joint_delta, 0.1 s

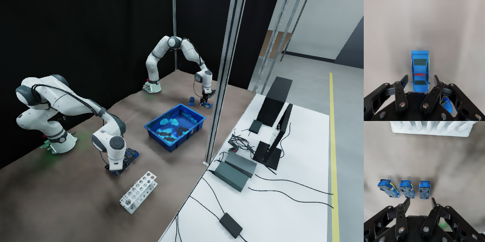R joints 15 30 -8 -100 7 105 0, 533 -429 119, -43 1 -90, 3 -100 -3, 66. L joints 36 40 -29 -109 30 140 -9, 616 618 27, -2 0 -100, -5 -100 0, 78. Camera 1220 -664 1020, -43 61 -67, 82 58 0

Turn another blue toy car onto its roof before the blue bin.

R511391530413518540463500 L483517513522505509494501
